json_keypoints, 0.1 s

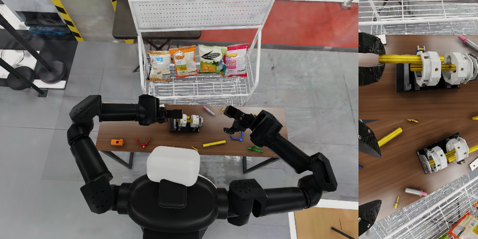R 426 -263 188, 33 31 -89, 89 -41 18, 80. L 459 79 140, 32 -14 -94, -95 1 -32, 17. Camera 4 -26 1327, 35 2 -94, 5 -100 -1
{"right": {"points": [386.9, -300.9, 294.9, 381.5, -243.1, 178.7, 470.6, -283.8, 197.0]}, "left": {"points": [420.8, 95.4, 252.4, 441.7, 79.0, 133.9, 476.6, 78.5, 145.9]}}

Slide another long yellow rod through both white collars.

{"right": {"points": [386.9, -300.9, 294.9, 381.4, -243.1, 178.7, 470.6, -283.7, 197.1]}, "left": {"points": [421.4, 88.2, 250.3, 450.4, 71.6, 134.6, 469.3, 71.3, 141.1]}}
